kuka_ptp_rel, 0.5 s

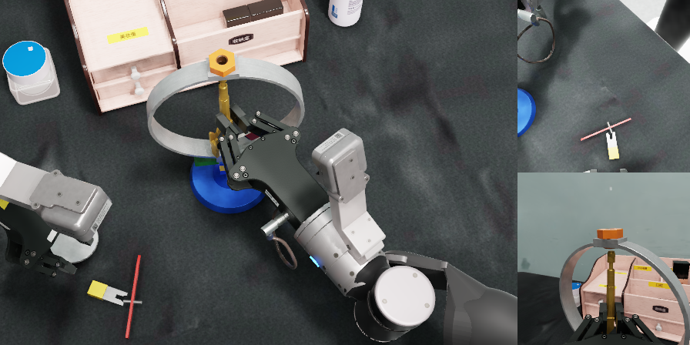R joints 33 29 -79 -82 38 -32 -34, 513 30 153, 87 48 11, 49 -87 -4, 10. L joints -95 40 129 -70 -32 -28 -58, 424 214 83, -20 -36 -91, -81 59 -6, 28. Camera 95 78 860, 44 -8 -89, -19 -98 0

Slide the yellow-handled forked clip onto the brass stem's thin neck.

R: GRIP(0.0)
L: PTP_REL {A1 2.98, A2 -0.01, A3 -1.89, A4 1.98, A5 -2.21, A6 4.16, A7 -2.50}
L: GRIP(27.0)
